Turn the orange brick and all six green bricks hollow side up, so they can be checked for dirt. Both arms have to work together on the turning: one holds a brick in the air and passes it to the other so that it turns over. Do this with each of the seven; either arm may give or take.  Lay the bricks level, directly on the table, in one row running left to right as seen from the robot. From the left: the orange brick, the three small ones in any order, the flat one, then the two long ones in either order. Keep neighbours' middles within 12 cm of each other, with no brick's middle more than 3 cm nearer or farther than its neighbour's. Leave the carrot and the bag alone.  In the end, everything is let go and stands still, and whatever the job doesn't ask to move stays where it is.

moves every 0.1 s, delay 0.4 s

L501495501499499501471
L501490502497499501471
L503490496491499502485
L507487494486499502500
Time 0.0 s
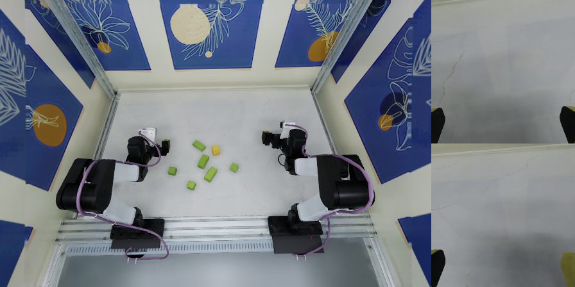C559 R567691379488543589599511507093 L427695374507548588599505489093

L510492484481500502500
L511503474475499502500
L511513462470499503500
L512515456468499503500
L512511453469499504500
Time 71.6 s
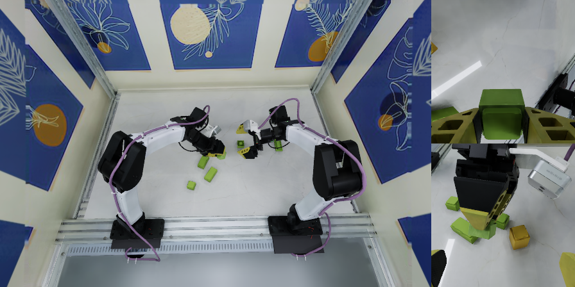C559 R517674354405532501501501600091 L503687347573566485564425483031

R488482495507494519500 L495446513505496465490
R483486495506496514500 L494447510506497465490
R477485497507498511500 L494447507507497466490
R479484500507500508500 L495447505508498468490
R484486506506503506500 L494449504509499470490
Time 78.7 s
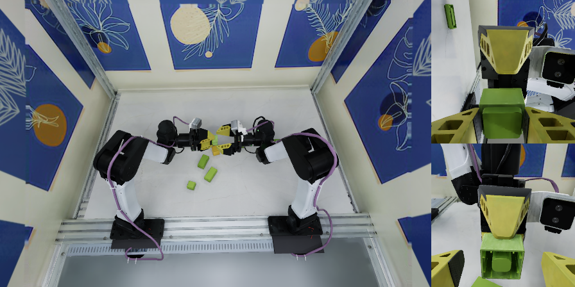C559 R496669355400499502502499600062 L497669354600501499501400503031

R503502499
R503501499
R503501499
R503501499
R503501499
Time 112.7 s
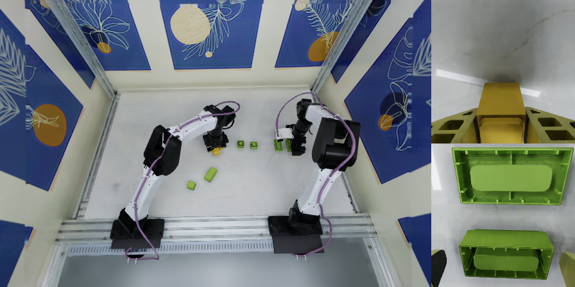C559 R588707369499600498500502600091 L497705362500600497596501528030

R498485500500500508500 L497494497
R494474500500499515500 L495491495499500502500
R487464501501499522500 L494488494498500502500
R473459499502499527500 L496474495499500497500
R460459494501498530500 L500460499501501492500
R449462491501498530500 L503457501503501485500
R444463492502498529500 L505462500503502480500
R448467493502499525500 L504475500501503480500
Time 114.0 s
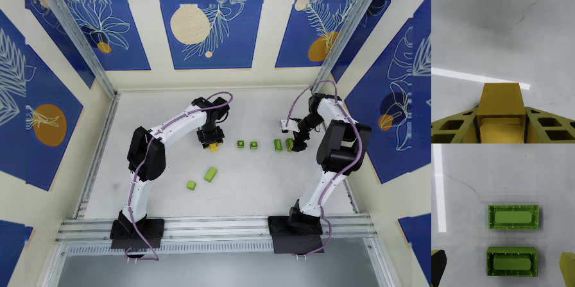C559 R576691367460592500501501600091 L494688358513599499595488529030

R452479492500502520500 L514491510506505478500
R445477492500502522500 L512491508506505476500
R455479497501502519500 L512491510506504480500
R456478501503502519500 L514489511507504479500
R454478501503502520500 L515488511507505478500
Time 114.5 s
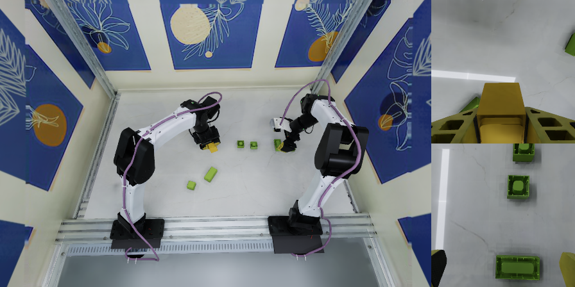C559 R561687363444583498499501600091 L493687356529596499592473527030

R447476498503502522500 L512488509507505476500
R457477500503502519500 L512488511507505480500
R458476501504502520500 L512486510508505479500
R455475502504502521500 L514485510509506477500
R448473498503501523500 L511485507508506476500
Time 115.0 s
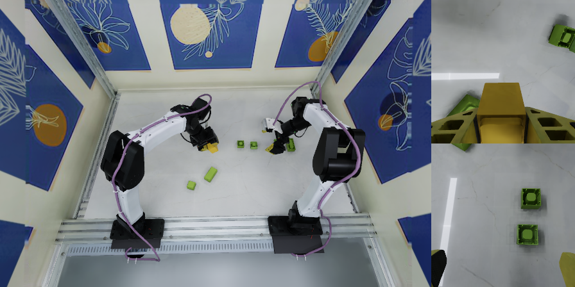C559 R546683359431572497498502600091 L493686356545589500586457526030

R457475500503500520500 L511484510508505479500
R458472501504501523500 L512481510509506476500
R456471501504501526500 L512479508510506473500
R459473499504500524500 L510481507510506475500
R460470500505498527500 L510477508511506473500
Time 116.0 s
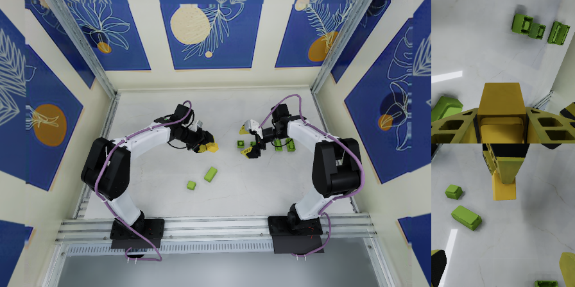C559 R520676354409541501502503600091 L493682354575566503564426520030

R486466495511492527500 L506460501515509463500
R486473491510491523500 L504460499516509464500
R481479489508493518500 L503464498516509467500
R478480489508494515500 L501470497515509472500
R479479490509495511500 L499478496513509478500
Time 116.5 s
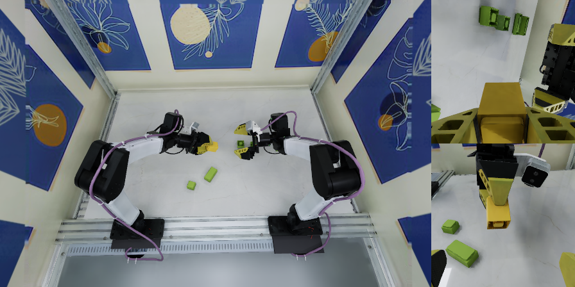C559 R515672356401515505506502600091 L493679353593537504536408517030

R483480494509497508500 L497481495512508482500
R488483499508500506500 L496482494512507486500
R492490500506501504500 L495487493510505490500
R493495500504501503500 L495493493508504493500
R495500500501500501500 L496499497506504496500
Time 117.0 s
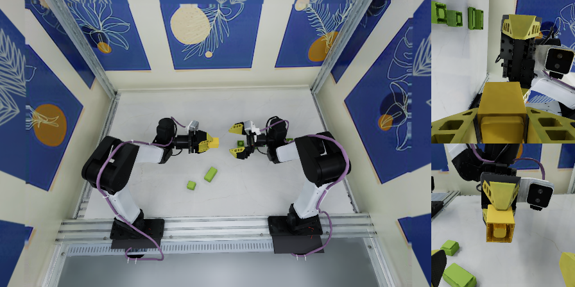C559 R509669354400501501501500600091 L495671354600509503509401510030

R496503500499499501500 L498504501505503498500
R496506500497498500500 L499507503504503499500
R496508501496497499500 L500506506504502499500
R496507501496497499500 L500505506504502499500
R496505501497497500500 L500504505504502499500
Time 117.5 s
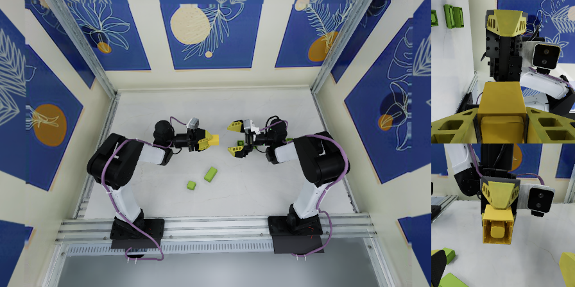C559 R508667355400499503503498600091 L495667353600502501502400506031

R496503501 L499504503504502499500
R496502501 L499505503504502499500
R496500501 L499505502503502499500
R496499501502498501500 L499505502504502499500
R496498500502498501500 L499505502504502499500
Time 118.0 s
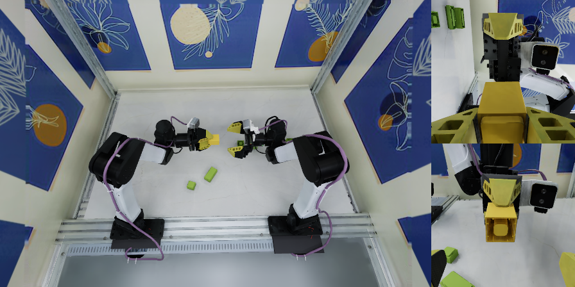C559 R508669355400501503503503600091 L495668354600502501502400506031

R496498501502498501500 L499505502504502499500
R496498501502498501500 L499505502504502499500
R496498501502498501500 L499505502504502499500
R496498500502498501500 L499504502504502499500
R496498501502498501500 L498502501504502499500
R497499500 L498497500506502499500
R496499500 L498495500506502498500
R497499500 L498495501506501498500
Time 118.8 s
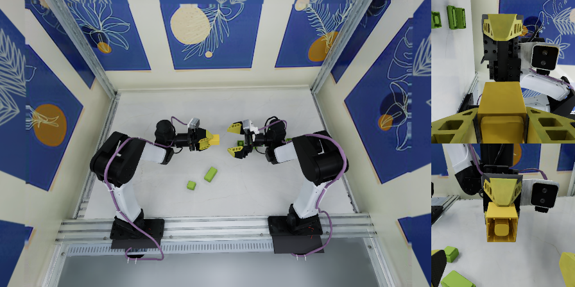C559 R508670355400501503503504600091 L496670355600502501502400508031

R497499500 L498496500506501499500
R497499500502498501500 L498496500505501499490
R497499500502498501500 L498496500505501499490
R491496502503498502470 L498496500505501499504
R485492505504497503470 L498496501505501499500
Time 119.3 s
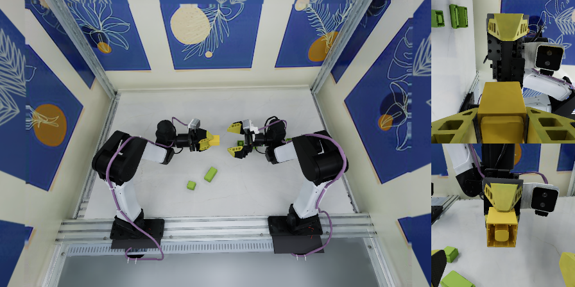C559 R508670355400501503503504600091 L496670355600502500502400508031

R477493504504496503485 L498496501505501499500
R473494502503496503500 L498496501505501499490
R479495500503498503500 L498497500505501499490
R482497502501500502500 L498497500505501499504
R484498503 L498497500505501499500
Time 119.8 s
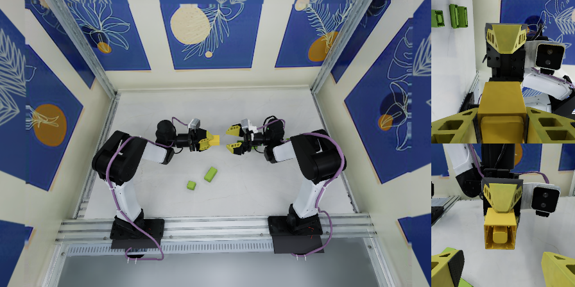C559 R505669356400500500500504600062 L496670355600502500502400508031

R484498504501501501500 L498497500505501499500
R487499503 L498497500505501499490
R489500504 L498497500504500499490
R490502504499501500500 L499498500503500499504
R494503502
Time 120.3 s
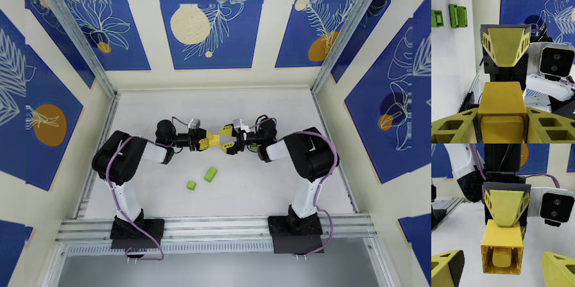C559 R498670355400500497497505600062 L496670355600502500502400507031

R498504500
R501504498 L500501500501500500490
R501504498
R501504498 L500501500500500500504
R501504498
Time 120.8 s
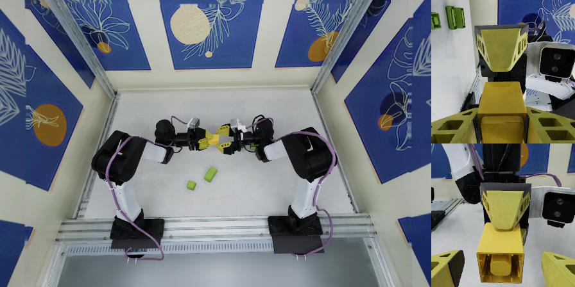C559 R496669355400500498498505600062 L495669355600501499501400504031

R501504498 L500501500500500500490
R500503498
R500502499 L500501500500500500504
hold
hold
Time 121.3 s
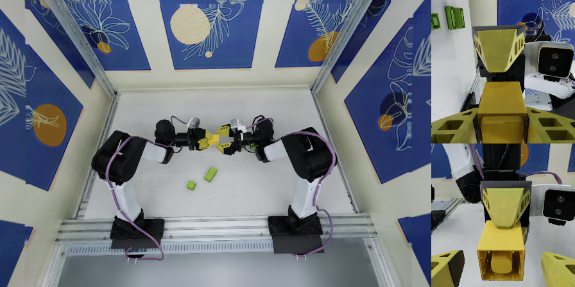C559 R497670355400500498498506600062 L495669355600501499501400503031

L500502501500500500490
hold
L500501500499500500504
hold
hold
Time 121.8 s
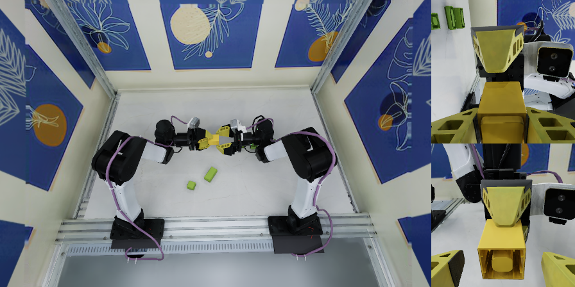C559 R497670355400500498498506600062 L495669355600501499501400503031

L500499500500500500490
hold
L500499500500500500504
R500500500500501500462
R500501500499501500462
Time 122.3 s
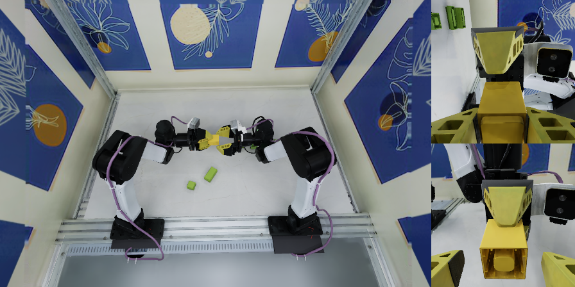C559 R497670354400499498498506600062 L495669355600501499501400503031

R500500500500500500480 L500499500500500500490
R500500500500500500493
R500500500500500500493 L500499501500499500504
R500500500500500500493
L500499501500499500490
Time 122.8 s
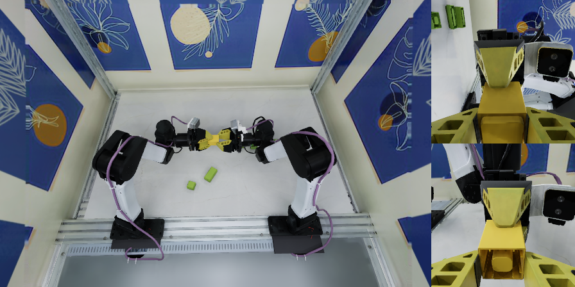C559 R497670355400499498498505600030 L495669355600501499501400503031

R500500500500500499504
L500499501500499500504
hold
L500499501500499500534
L500499500500500500533
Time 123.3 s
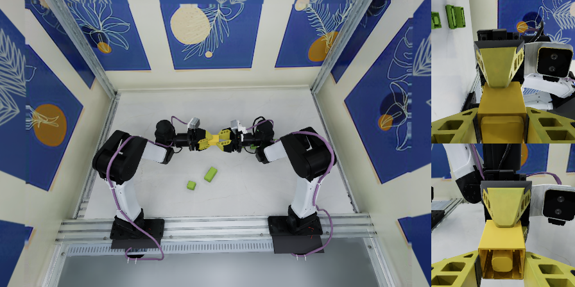C559 R497670355400499498498505600030 L495669355600501499501400503031

L500499500500500500519
hold
R500498500
R500496500
R507494498501499499500 L495497499500500502500
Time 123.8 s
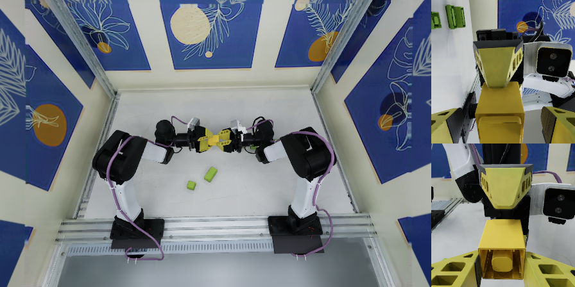C559 R497671355400500499499506600030 L495669355600501499501400503063

R514491496501497496500 L491494498500501505500
R517488494501496490500 L481494495500502511500
R518487494501495485500 L473494490500503517500
R511489496501495481500 L474502483498505521500
R506496496499495479500 L478517474494507525500
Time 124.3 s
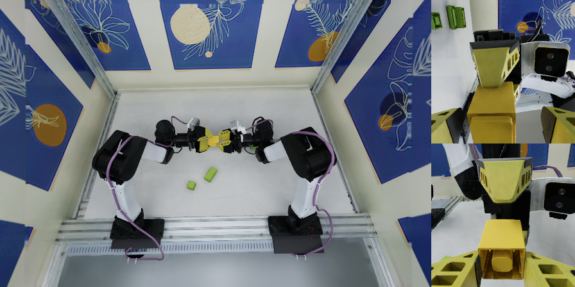C559 R498672355400502499499508600030 L494670355600503500503400503063

R506509494495496476500 L482529464490508528500
R508516493494498474500 L482532459490508530500
R510518492494498473500 L481529455492507532500
R511519492494498473500 L481525452494508532500
R509520493494497473500 L482525451494508530500
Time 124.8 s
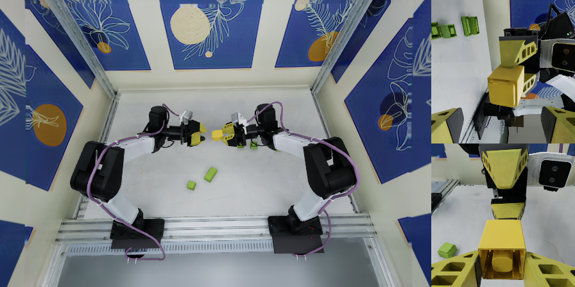C559 R502665358403523499499502600030 L488666356598521500521402496063

R508523493493497472500 L484524453494508529500
R509525494492497472500 L485522454494508528500
R510524494492497472500 L485518458496508527500
R510522495493497473500 L484515461497507527500
R511521495493497473500 L483514462497507527500
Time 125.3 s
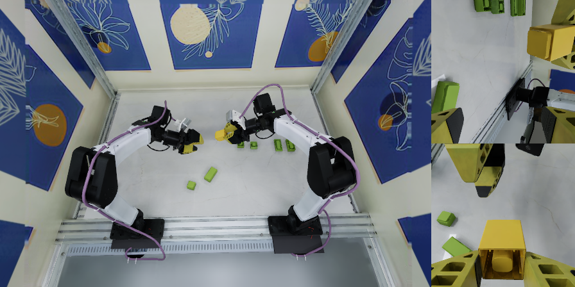C559 R505669359416554499501503600030 L481674346584553494553415497063

R511520495493498472500 L481514462497506528500
R512519496493498472500 L480513463497506528500
R512518496494498472500 L478513464497506528500
R514518495494498472500 L477512465498506528500
R515517495494498472500 L475511466498505529500
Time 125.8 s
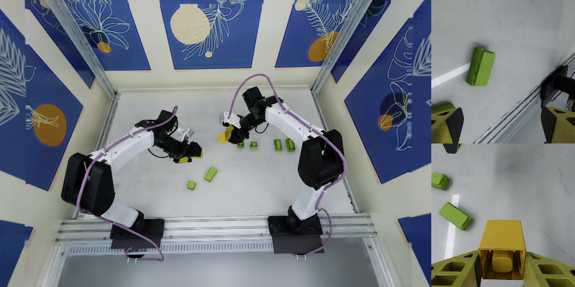C559 R508674360436577496500505600030 L478680337566575489574434491063

R515516496494498471500 L474510467498504530500
R516516496494499471500 L472509468498503530500
R517516495494499470500 L470507469499503531500
R518514494493500472500 L469506470500503531500
R517512494493501473500 L469505471500503532500
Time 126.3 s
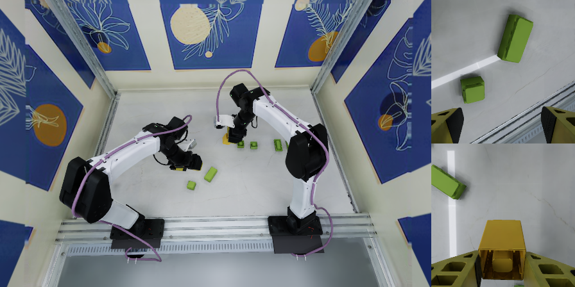C559 R512679362468594494499506600030 L473686326535593486590463480063

R516513492493502478500 L469503473500502530500
R515516490493502482500 L468503476500501529500
R511523490494503488500 L469507478498499526500
R506530494495503492500 L470512479497499523500
R503532493495503495500 L476520484498498517500
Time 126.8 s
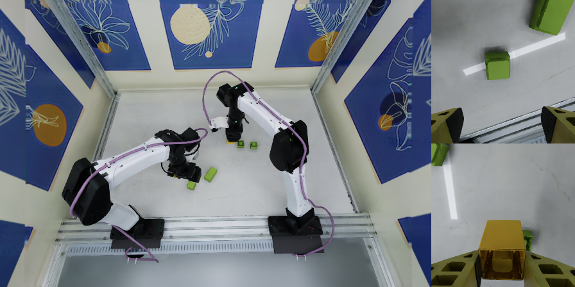C559 R515683365497600493497507600030 L468689318506599489595491470063

R500531496496503496500 L481527486498498512500
R497524498497503498500 L485527489498498509500
R496518499498503499500 L491522493499498506500
R489513512504503503500 L493514494500498506500
R484511523509503506500 L491510492499498506500
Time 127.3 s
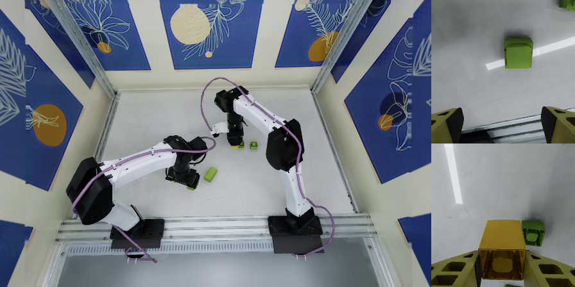C559 R519689362507599488498512599030 L463692315490599492595507469063

R482509526510503507500 L489509490498499507500
R487508519507503505500 L492507493498499505500
R492508511503503503500 L497506496499499503500
R495508505501503502500 L501505499500499501500
R497508503500503501500 L504504500500499500500
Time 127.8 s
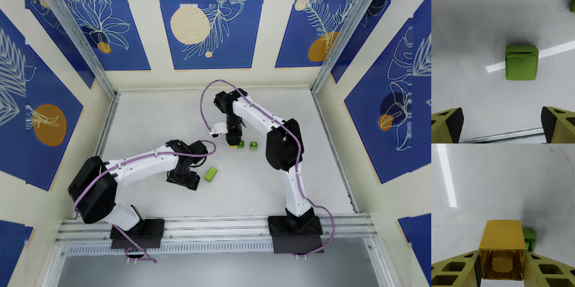C559 R516691367502600496498504600030 L464696316492599494595506470063

R497508501499503501500 L504503500500499500500
R498507501499503501500 L504502500499499500500
R498507500499503500500 L504502500499499499500
R498507500499503500500 L505501499
R498506500499503500500 L505501499498499499500
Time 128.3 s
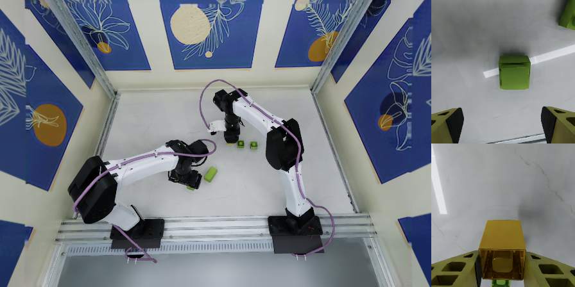C559 R515691370500600499498501600030 L467696319496600498595504470063

R498507500499503500500 L505501499498499499500
R498507500499503500500 L503502497
R499507500499503500500 L501503495497500501500
R498507500499503500500 L499503493497500502500
R498506500499503501500 L498504493496500502500
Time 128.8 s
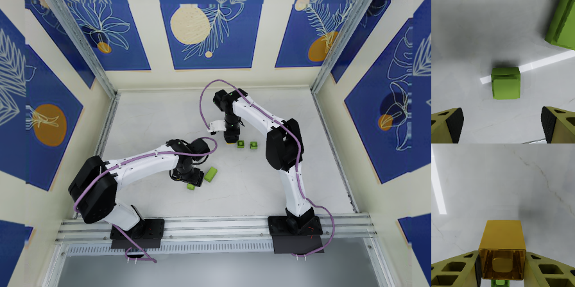C559 R515692370500600500498500600030 L470696321500600501595501470063

R498506500499503501500 L498504492496500502500
R498506500499503501500 L497504492496500502500
R498506500499503501500 L497504492496500502500
R498505500499503501500 L497504492496500502500
R498504500499503500500 L497504491496500503500
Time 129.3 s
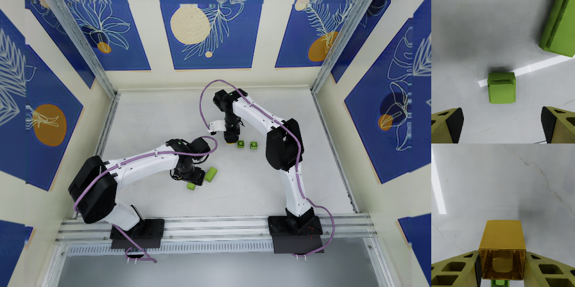C559 R515692370500600500498500600030 L471695322501600502596500470063

R498504500 L496504491496500503500
R498504500 L496504491496500503500
R499504500 L496504492495499503500
R499504500 L496504491496499503500
R499504500 L496504491496500503500
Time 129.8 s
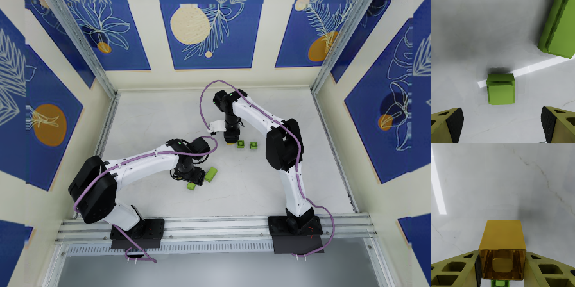C559 R515692370500600500498500600030 L471695322501600503595500470063

R498504500 L496504491496500503500
R498504500 L496504491496499503500
R498504500 L496504491496499503500
R499504500 L496504491496499503500
R500513498497503500500 L494510488494498503500
R501521496496503499500 L493516484492497503500
R499529495495503500500 L491523480491497505500
R495534495494504501500 L490530476490497506500
R494535497495503502500 L490531479492498506500
R494533498496503502500 L493530483494498504500
R494526497497502502500 L495527487496499503500
